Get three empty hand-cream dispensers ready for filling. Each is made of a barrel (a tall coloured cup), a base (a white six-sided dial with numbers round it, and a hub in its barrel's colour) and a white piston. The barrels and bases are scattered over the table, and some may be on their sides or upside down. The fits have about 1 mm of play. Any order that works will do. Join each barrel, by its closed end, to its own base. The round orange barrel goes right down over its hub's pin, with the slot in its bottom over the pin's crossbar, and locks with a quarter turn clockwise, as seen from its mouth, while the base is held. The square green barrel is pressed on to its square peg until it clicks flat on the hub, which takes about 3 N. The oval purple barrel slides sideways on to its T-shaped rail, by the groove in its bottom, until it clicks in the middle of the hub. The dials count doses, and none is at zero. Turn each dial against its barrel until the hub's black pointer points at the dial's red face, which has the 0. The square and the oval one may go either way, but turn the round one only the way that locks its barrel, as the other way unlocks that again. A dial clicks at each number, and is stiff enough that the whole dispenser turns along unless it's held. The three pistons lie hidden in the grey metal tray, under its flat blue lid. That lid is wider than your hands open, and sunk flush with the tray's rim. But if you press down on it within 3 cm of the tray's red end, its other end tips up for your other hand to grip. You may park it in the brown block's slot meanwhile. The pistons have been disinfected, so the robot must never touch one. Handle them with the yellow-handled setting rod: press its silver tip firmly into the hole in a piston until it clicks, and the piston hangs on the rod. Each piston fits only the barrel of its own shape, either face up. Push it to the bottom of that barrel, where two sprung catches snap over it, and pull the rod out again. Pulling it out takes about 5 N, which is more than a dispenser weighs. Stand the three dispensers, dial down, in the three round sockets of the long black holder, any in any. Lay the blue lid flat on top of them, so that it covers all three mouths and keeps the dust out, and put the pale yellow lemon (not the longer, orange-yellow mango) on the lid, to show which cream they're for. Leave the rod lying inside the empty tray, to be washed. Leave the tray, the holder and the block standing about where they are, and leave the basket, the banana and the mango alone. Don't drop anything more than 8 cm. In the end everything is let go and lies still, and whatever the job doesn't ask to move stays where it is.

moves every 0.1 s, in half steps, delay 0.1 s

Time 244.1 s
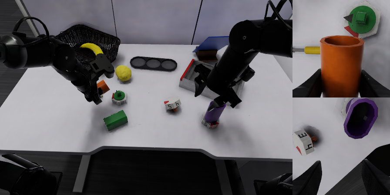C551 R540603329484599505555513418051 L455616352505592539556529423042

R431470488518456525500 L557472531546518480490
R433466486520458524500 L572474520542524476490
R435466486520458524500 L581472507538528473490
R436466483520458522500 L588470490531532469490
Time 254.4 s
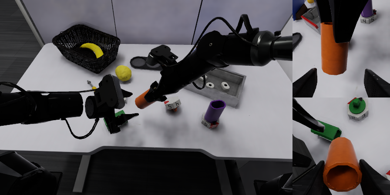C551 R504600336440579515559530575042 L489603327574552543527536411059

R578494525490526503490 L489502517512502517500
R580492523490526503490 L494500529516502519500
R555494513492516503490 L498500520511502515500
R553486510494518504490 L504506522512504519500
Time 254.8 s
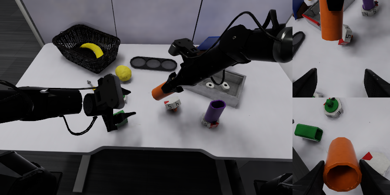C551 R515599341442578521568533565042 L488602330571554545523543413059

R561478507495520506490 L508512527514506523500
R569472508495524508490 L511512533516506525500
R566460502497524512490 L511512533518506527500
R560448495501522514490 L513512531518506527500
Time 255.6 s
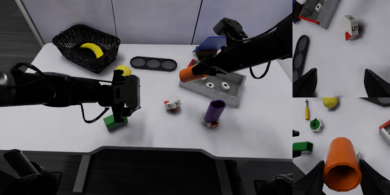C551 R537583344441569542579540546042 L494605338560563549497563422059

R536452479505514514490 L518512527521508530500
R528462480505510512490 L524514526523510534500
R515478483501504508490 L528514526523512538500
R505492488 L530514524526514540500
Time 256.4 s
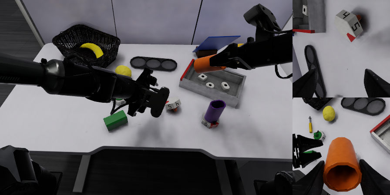C551 R544575341441563549580544540042 L505609344544570556460572443059

R497502494 L528514498522514540500
L528514494522514542500
L525512490522514542500
L525512486522514542500
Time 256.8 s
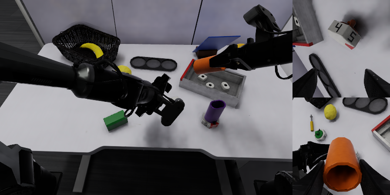C551 R543575340440564548580544541042 L513612342534571561436565459059

L523512486522512542500
L521512490520510542500
L510506497515506531500
L506506501513502529500
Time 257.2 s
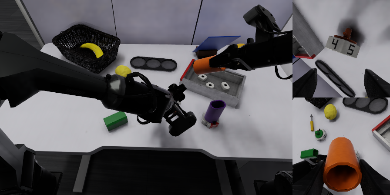C551 R543575340440564548580544541042 L518614340526571565422555471059

L504508504513500529500
L506508503513500531500
L500506502510500523500
L496506502508500521500
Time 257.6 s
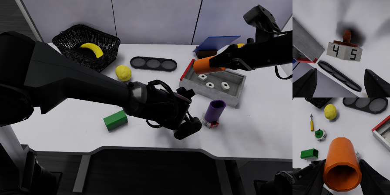C551 R543575340440564548580544541042 L521616340517570570413544477059

L498506502508500521500
L500508502510500523500
L498506502508498523500
L496506500508498519500
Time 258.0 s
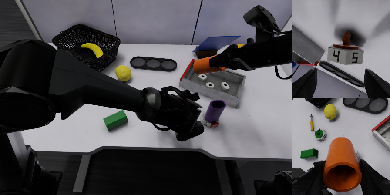C551 R543575340440564548580544541042 L522617340512569572410538479059

L492502501505498514500
L490500501503498510500
L490498501503496506500
L490496501503496506500
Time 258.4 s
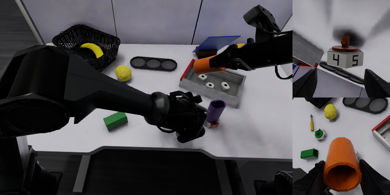C551 R543575340440564548580544541042 L523618341509568573408533480059

L490498501
L488498501
L490498501
L494498501
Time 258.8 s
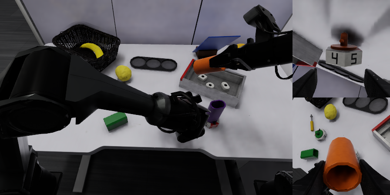C551 R543575340440564548580544541042 L522617341506567574407532479059

hold
hold
hold
hold
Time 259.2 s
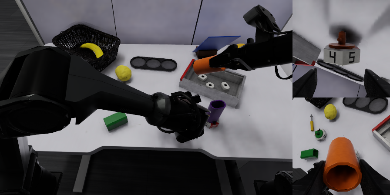C551 R543575340440564548580544541042 L521617341506567574407531479059

L501508506500500498519
L501514512500500498519
L502528522500500498509
L503536530
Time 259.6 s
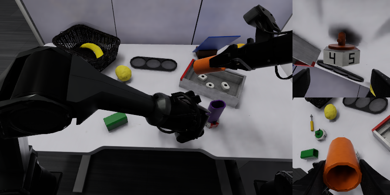C551 R543575340440564548580544541042 L522618341506567574407531479077

L503536530
L502532526
L502526522
L504522520
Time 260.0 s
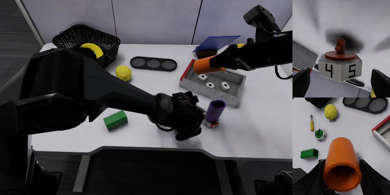C551 R543575340440564548580544541042 L522623345505567574407531478078

L504520518
L504518518
L506516518
L506514518
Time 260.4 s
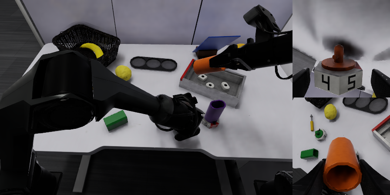C551 R543575340440564548580544541042 L522627346505568574407530479078

L505510516
L505504512
L507500507
L507500507
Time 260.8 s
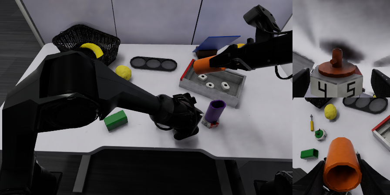C551 R543575340440564548580544541042 L522628348505568574407530479078

L505500508
L504500506
L504500506
hold
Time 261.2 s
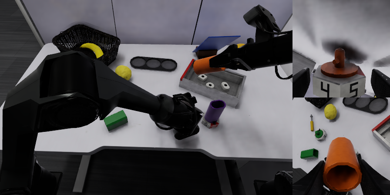C551 R543575340440564548580544541042 L522628348506567574407531479078

hold
hold
hold
hold
L500500500500502500460
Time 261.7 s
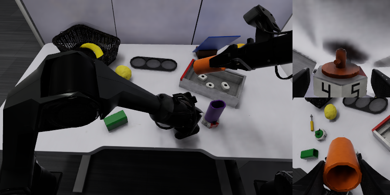C551 R543575340440564548580544541042 L523628348506567574407532479078

L500500498500502500460
L498500498500502500460
L496500498500500500460
L496492500500500500460
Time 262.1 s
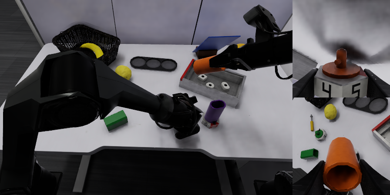C551 R543575340440564548580544541042 L523628349507567574407532480056

L496482500500500500460
L495464486500504502490
L494448474500506500490
L482444453498510500490
